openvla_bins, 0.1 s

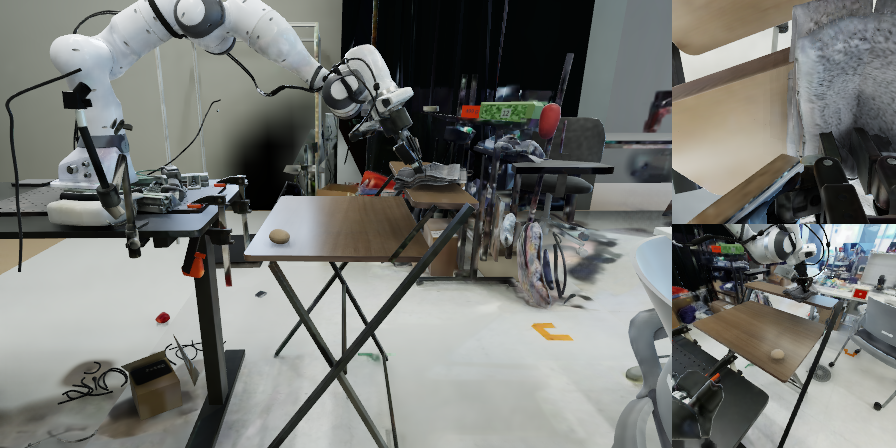R 216 -135 1107, 46 89 6, 40 -26 88, 15. Camera 357, 0 -96 -28

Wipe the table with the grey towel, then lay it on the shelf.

128 128 128 128 128 128 0
